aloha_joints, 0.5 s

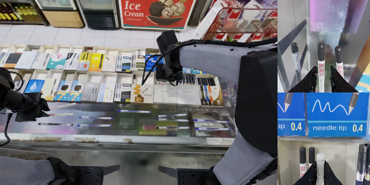R joints 20 113 73 -34 7 21, 398 -107 36, 30 -3 -95, -4 -100 2, 11. L joints 37 96 53 -46 5 -57, 224 382 30, 6 -6 -100, 100 7 6, 21. Camera 57 7 558, 45 1 -89, 2 -100 0
[0.654, 1.676, 0.927, -0.807, 0.087, -0.997, 0.23, 0.352, 1.966, 1.282, -0.601, 0.120, 0.360, 0.12]

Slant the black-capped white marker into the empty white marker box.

[0.652, 1.747, 0.933, -0.816, 0.082, -1.000, 0.23, 0.353, 1.992, 1.283, -0.599, 0.122, 0.361, 0.26]
